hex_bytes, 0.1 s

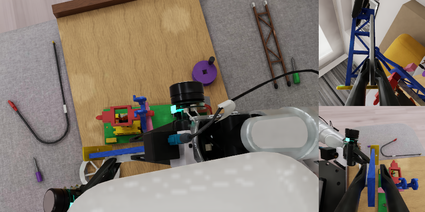R -30 488 37, -81 59 -5, -11 -7 99, 18. L -75 575 20, 54 -51 67, 72 69 -5, 6. Camera 781, 0 98 20, 100 0 0

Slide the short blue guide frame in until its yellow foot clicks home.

80280180E800800800858800800800800800800FFF
